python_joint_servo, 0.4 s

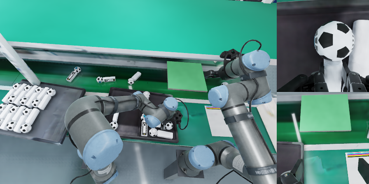R joints -72 -55 -111 -76 82 15, 382 -363 418, 48 1 -88, -1 -100 -1, 87. L joints -136 -99 -122 -49 90 43, 224 -121 65, 1 0 -100, -100 0 -1, 30. Camera -181 36 1039, 57 2 -82, 7 -100 2
right.servo_j([-1.262, -0.959, -1.946, -1.319, 1.430, 0.270])
right.gripper.move(0.087)
left.servo_j([-2.380, -1.724, -2.122, -0.857, 1.578, 0.746])
left.gripper.move(0.030)

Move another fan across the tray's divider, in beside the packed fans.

left.servo_j([-2.381, -1.738, -2.130, -0.838, 1.578, 0.746])
left.gripper.move(0.000)
